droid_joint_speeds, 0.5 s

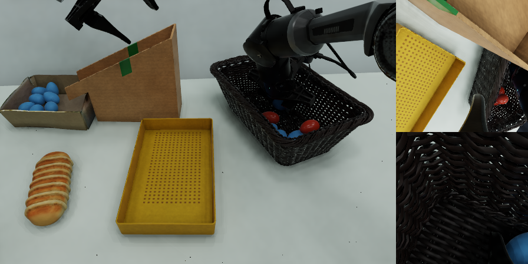R joints 22 162 -129 -35 50 84, 565 -165 26, 40 -31 -87, -67 -74 -4, 34. L joints -10 126 -109 -33 60 -34, 503 120 241, 26 -53 -81, 52 -63 58, 64. Camera 29 13 416, 75 2 -66, 1 -100 -2

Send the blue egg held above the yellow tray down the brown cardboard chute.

[0.02, -0.42, 0.53, 0.02, -0.22, -0.03, 0.75, 0.07, -0.08, 0.27, -0.31, -0.04, 0.05, 0.36]
